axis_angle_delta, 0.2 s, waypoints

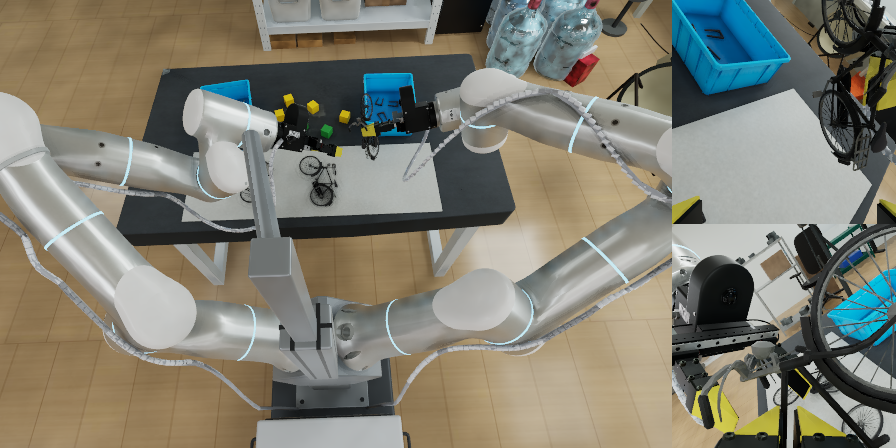R 499 -129 223, -2 98 -21, 81 -11 -57, 3. L 473 -26 186, 25 -76 -60, -61 -60 51, 83. Camera -174 -47 1000, 45 1 -89, -3 -100 -2

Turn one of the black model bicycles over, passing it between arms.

right position: -0.2 -1.6 -2.5; rotation: -0.68 0.43 -0.59 15.2; gripper: 0.0
left position: -0.8 0.0 -1.6; rotation: 0.65 0.45 0.61 16.9; gripper: 8.5
